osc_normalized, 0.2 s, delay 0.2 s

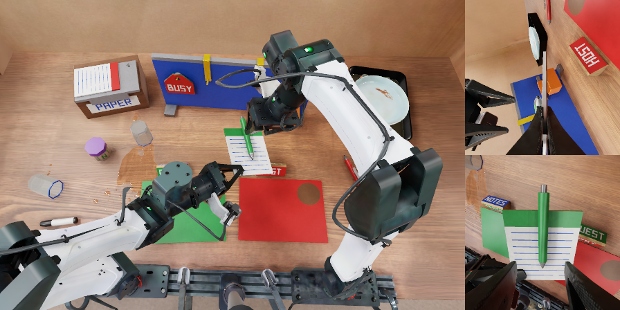R 317 -59 209, 0 34 -94, 24 -91 -34, 48. L 237 -12 151, 55 -79 -28, 1 34 -94, 5. Camera -47 1 799, 45 0 -89, 1 -100 1

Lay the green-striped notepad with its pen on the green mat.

[0.017, 0.038, -0.102, 0.016, -0.003, -0.020, -0.15, 0.000, 0.000, 0.000, 0.000, 0.000, 0.000, 1.00]
